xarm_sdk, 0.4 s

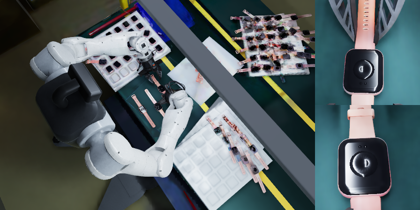R 385 17 11, 3 57 -82, 100 -4 0, 18. L 380 111 52, 2 -56 -83, -100 -2 0, 39. Camera 90 -350 1278, 16 26 -95, 83 -56 -1
right.set_servo_cartesian([384.6, 17.2, 11.2, 179.7, -34.4, 87.9])
right.set_gripper_position(188)
left.set_servo_cartesian([380.3, 111.3, 51.9, -179.9, -34.2, -88.6])
left.set_gripper_position(414)

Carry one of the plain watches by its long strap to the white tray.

right.set_servo_cartesian([384.8, 15.9, 15.6, 179.9, -34.1, 87.7])
right.set_gripper_position(0)
left.set_servo_cartesian([373.6, 115.1, 63.5, -179.7, -34.2, -88.8])
left.set_gripper_position(426)
